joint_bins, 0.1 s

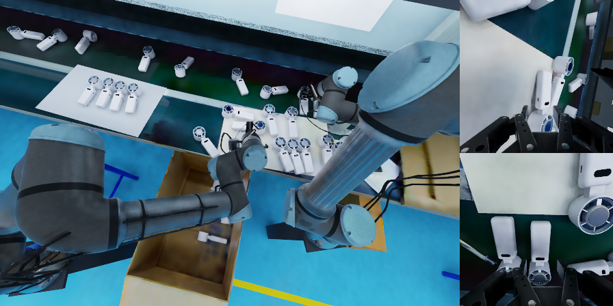R joints 65 -69 122 -172 -85 -10, 616 -624 75, 48 -12 -87, 23 97 0, 58. L joints 9 -35 67 -143 -47 20, 436 -277 69, 72 -16 -68, 69 2 73, 50. Camera 19 -95 769, 41 -11 -90, -12 -99 6

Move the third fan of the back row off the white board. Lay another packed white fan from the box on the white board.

127 123 130 131 129 125 168 128 124 128 136 122 126 145
